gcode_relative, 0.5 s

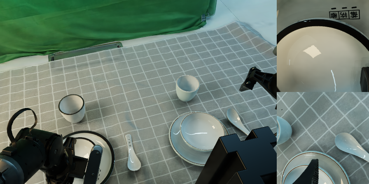R 208 -303 163, 42 -1 -91, -59 -76 -27, 98. L 167 216 58, 13 -4 -99, -90 41 -14, 9. Camera -92 109 661, 61 -16 -77, -26 -97 0

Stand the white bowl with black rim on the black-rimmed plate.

T1 G91 G1 X0.0 Y0.0 Z0.0 A0.0 B0.0 C0.0 S99.2
T2 G91 G1 X-0.1 Y0.0 Z3.0 A0.0 B-0.1 C0.0 S28.0
